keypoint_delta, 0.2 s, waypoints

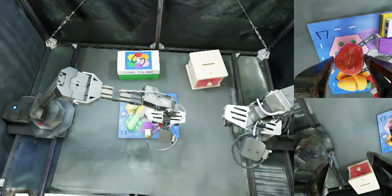R 296 609 174, 0 100 0, -95 0 32, 59. L 88 842 264, 0 100 -1, -99 0 10, 53. Camera 890, 1 91 41, 100 -1 0

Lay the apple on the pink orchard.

R500500500504500499496499501 L500506505503500499495500501
